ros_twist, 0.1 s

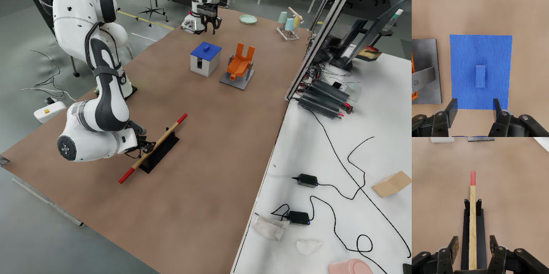R 465 -824 165, 9 69 -72, 99 -11 1, 52. L 340 39 261, -1 0 -100, -100 -1 1, 57. Camera 854 -1140 861, -21 54 -82, 89 45 7

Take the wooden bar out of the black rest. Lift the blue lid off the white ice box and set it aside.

right_twist: {linear: {x: 0.003, y: 0.005, z: 0.001}, angular: {x: 0.00, y: 0.00, z: 0.00}}
right_gripper: {position: 0.053}
left_twist: {linear: {x: -0.003, y: -0.007, z: -0.003}, angular: {x: 0.00, y: 0.00, z: 0.00}}
left_gripper: {position: 0.058}
